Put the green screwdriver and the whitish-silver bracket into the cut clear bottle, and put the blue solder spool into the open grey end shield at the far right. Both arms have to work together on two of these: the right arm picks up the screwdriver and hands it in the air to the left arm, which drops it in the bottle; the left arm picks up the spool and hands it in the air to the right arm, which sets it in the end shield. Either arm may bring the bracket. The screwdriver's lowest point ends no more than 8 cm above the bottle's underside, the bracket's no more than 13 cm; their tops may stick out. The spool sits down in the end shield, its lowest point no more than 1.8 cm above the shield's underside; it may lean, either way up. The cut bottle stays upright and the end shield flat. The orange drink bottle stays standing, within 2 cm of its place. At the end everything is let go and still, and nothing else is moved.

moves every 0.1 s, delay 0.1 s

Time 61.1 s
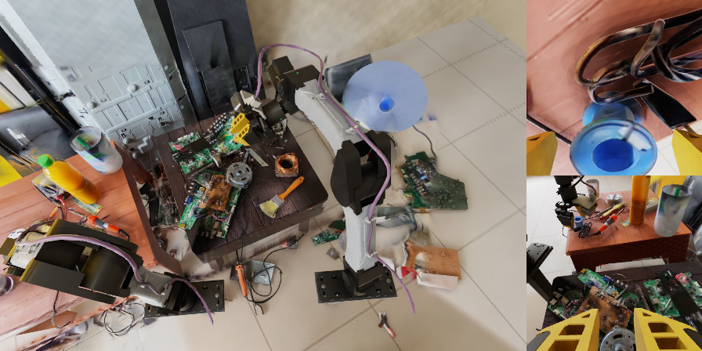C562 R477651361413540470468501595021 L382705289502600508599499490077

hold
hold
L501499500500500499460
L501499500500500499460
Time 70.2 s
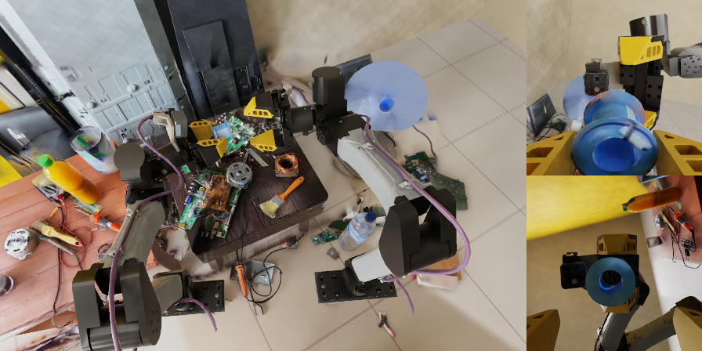C562 R488630351401509490511597480077 L474630349589489545542477412049

R494500499
R488499499500500499500
R480498498
R476498497
R477497498
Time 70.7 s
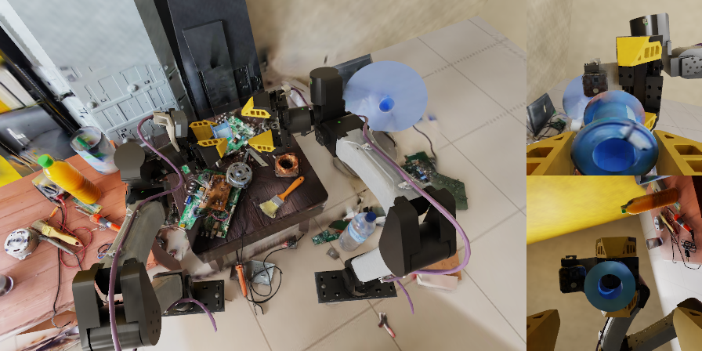C562 R485630351401511490512597479077 L474630349589489545542477412049

R480497501
R482498503
R482500504
R485501504
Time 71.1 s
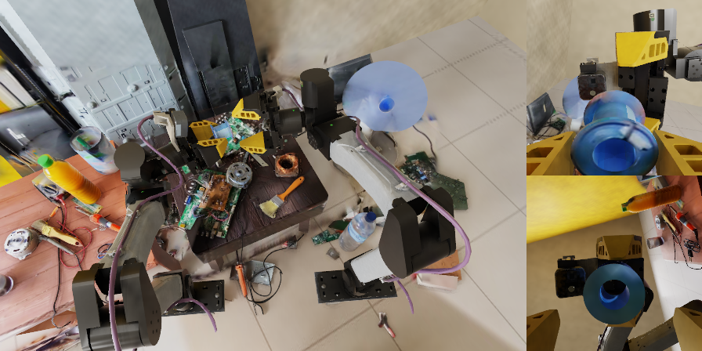C562 R481629350401511490513597479077 L474631349589490545542476412049

R485502505
R484503505
R485504505
R485504505
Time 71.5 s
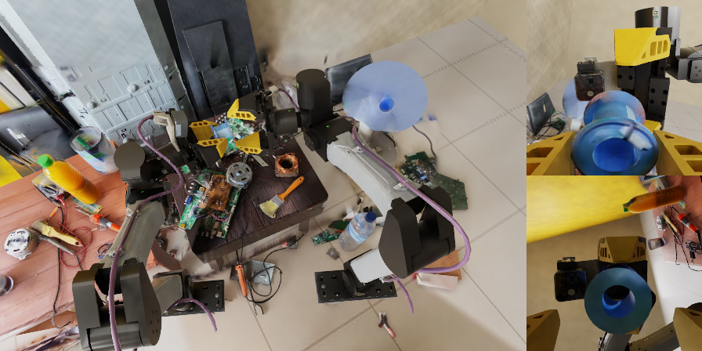C562 R479629349401511491512597479077 L474631349589490545542476412049

R486503505
R487502505
R489502505
R491502505
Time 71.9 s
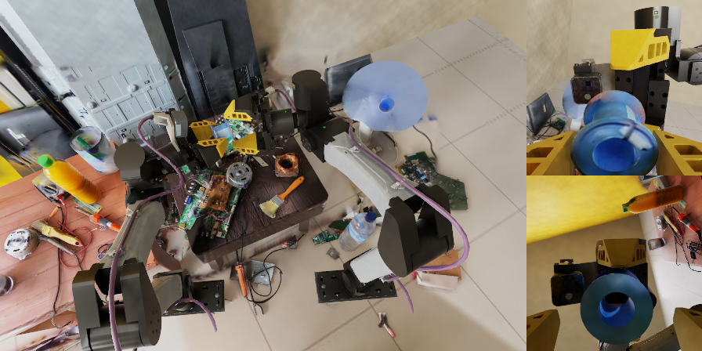C562 R477629349401511491513597479077 L474631349589490545542476412049

R491502505
R491502505
R493501504
R496499502
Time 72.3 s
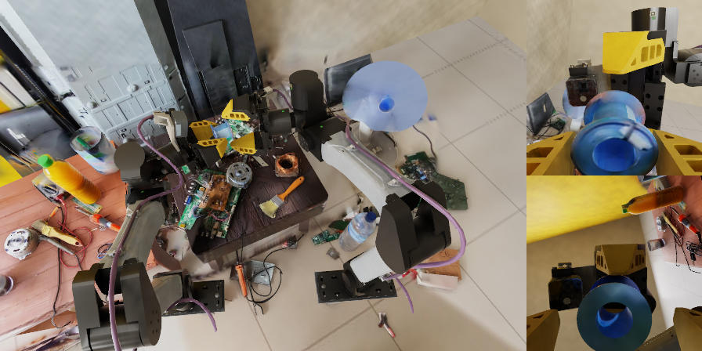C562 R476630350401511490513597479077 L474631349589490545542476412049

R498498501
R499498500
hold
hold
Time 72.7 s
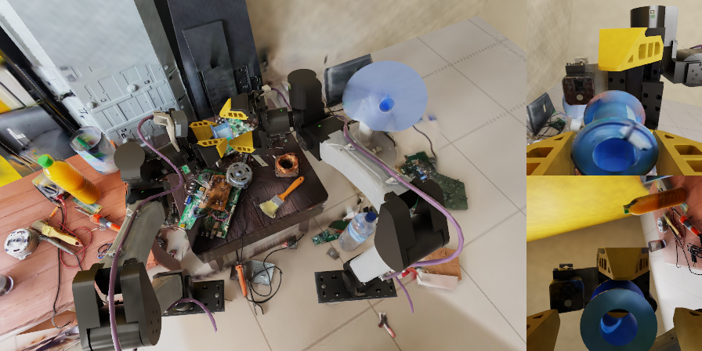C562 R475630350401510490512597481077 L474631349589490545542476412049

R500501500500500499460
R500501500500500499460
R500502500500500499460
R500500499501500499460 L500502499
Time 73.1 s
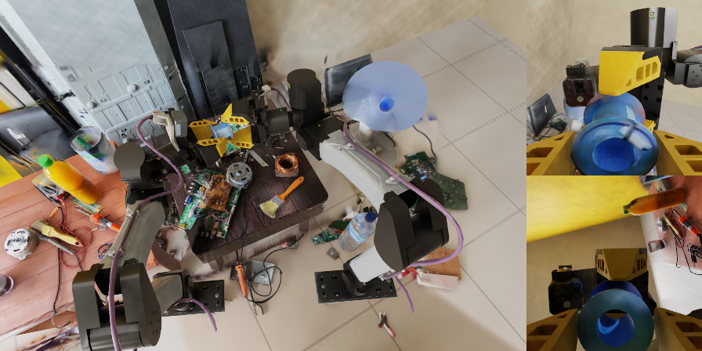C562 R475630351401511490512597480049 L474630349588489546543477413049

R500501499501500499460 L500502499
R500501499501500499460 L500502499
L500502499
L500503499
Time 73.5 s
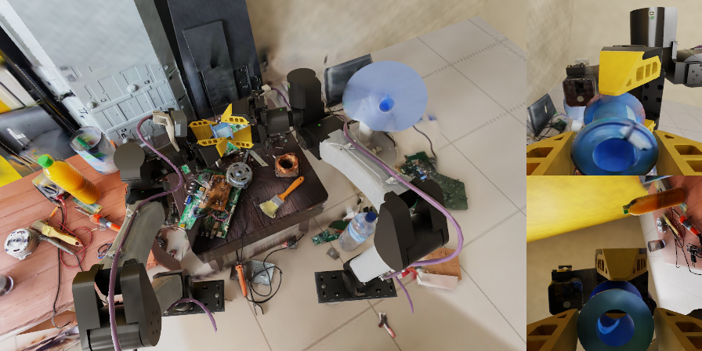C562 R475630351401511490513597481049 L474630349588489546543477413049

L500502499
L500502499
L500502500
L500502500
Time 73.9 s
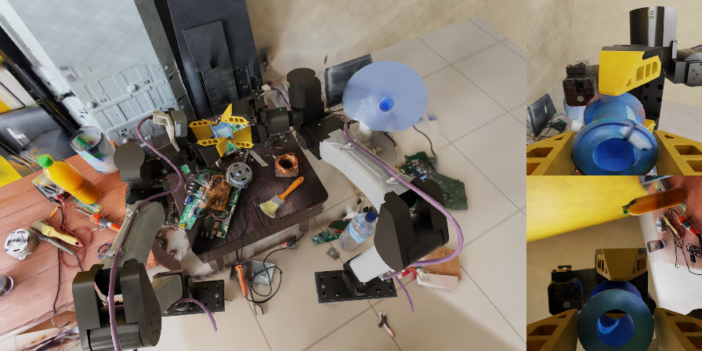C562 R475630351401511490513597481049 L474630349588489546543477413049

L500502500
hold
hold
hold
L500501500500501500518
